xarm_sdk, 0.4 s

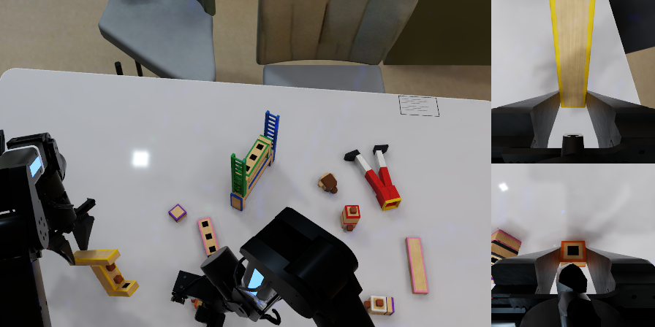R 254 60 21, 16 47 -87, -95 30 -1, 31. L 336 314 102, -50 -16 -85, -80 47 38, 31. Camera 6 -11 1023, 50 -2 -86, -4 -100 1
right.set_servo_cartesian([253.6, 60.3, 21.4, -179.6, 29.7, -107.4])
right.set_gripper_position(312)
left.set_servo_cartesian([336.5, 313.9, 102.4, 155.7, -21.1, -111.2])
left.set_gripper_position(315)

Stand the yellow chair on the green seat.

right.set_servo_cartesian([251.5, 58.9, 24.6, -180.2, 29.4, -107.7])
right.set_gripper_position(0)
left.set_servo_cartesian([336.1, 310.5, 104.4, 155.7, -21.0, -109.5])
left.set_gripper_position(1)
